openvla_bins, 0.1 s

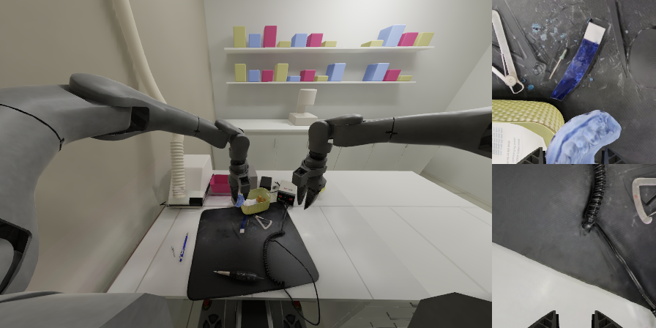R 257 181 617, 1 87 50, -53 -42 74, 23. L -29 177 704, 0 79 62, -95 19 -24, 39. Base. Camera 646, 0 -86 -50

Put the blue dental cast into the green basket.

128 128 128 128 128 128 48 142 124 141 132 127 126 0 128 128 128
